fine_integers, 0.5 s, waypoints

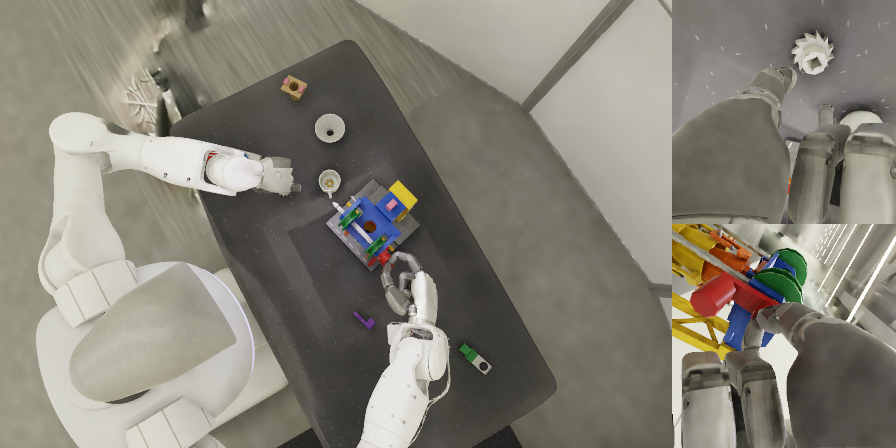R 523 -69 278, -24 90 -38, -96 -16 23, 0, tips -42 -94 187, -39 -97 187, -23 -77 97, -4 -81 91, 15 -88 82. L 404 252 74, 5 17 -98, 96 -29 0, 38, tips -46 74 199, -44 121 198, -21 75 100, -1 76 94, 18 83 84. Camera 385 -87 1322, 8 14 -99, 87 -50 0
52346,-6920,27819,-15831,15564,12903,0,-4154,-9389,18698,-3934,-9701,18687,-2312,-7744,9671,-356,-8051,9076,1548,-8769,8195,40450,25239,7446,-24282,-18047,-2171,3833,-4641,7388,19851,-4434,12106,19768,-2059,7542,10046,-103,7610,9421,1816,8282,8445

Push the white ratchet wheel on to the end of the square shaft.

52426,-6889,27809,-15812,15582,12884,0,-4163,-9368,18714,-3932,-9695,18685,-2312,-7745,9670,-355,-8050,9077,1548,-8770,8195,40638,25514,5837,-25299,-17159,-1746,4157,-4639,7394,19850,-4430,12095,19765,-2058,7541,10048,-101,7606,9426,1816,8282,8445
